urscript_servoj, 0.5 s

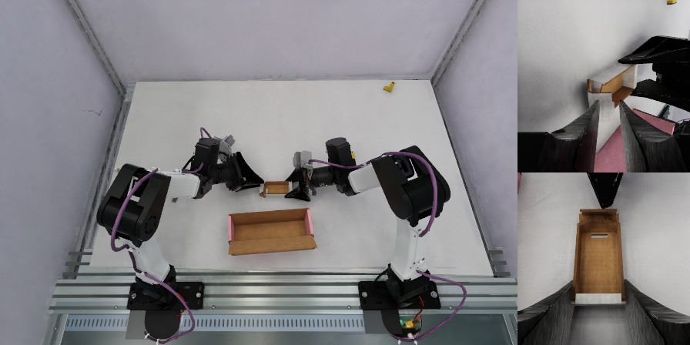R joints 22 114 47 27 -62 -37, 310 -30 18, 0 95 -31, 100 0 0, 45. L joints -20 102 43 19 35 -47, 323 60 44, 38 -76 -52, -2 -57 82, 19. Camera -167 21 946, 50 4 -87, 0 -100 -4
servoj([0.3852, 1.9842, 0.8121, 0.4734, -1.0840, -0.6411]) # right
rq_move(122) # right
servoj([-0.3506, 1.7885, 0.7466, 0.3331, 0.6163, -0.8184]) # left
rq_move(198) # left

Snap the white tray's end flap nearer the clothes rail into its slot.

rq_move(141) # right
servoj([-0.3644, 1.8218, 0.7283, 0.3477, 0.6075, -0.8324]) # left
rq_move(194) # left
